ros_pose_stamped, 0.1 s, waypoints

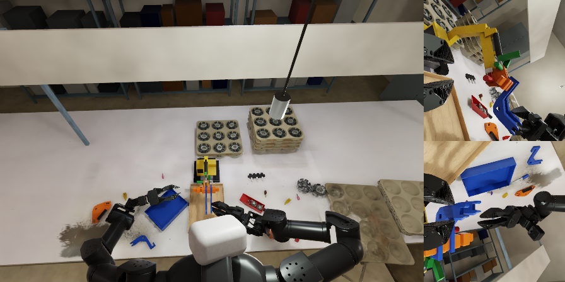R 368 -9 214, 48 85 -21, 41 -1 91, 24. L 479 180 192, 28 -96 -7, -85 -21 -48, 25. Camera -57 16 1258, 64 -3 -77, -5 -100 0
right_pose: {position: {x: 0.3678, y: -0.0094, z: 0.2139}, orientation: {x: 0.335, y: 0.702, z: 0.627, w: 0.046}}
right_gripper: {position: 0.0239}
left_pose: {position: {x: 0.4785, y: 0.1804, z: 0.1922}, orientation: {x: 0.459, y: -0.572, z: 0.629, w: 0.259}}
left_gripper: {position: 0.0250}

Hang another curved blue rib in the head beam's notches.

right_pose: {position: {x: 0.3656, y: -0.0103, z: 0.2056}, orientation: {x: 0.335, y: 0.703, z: 0.626, w: 0.047}}
right_gripper: {position: 0.0000}
left_pose: {position: {x: 0.4786, y: 0.1806, z: 0.1921}, orientation: {x: 0.459, y: -0.571, z: 0.630, w: 0.257}}
left_gripper: {position: 0.0243}
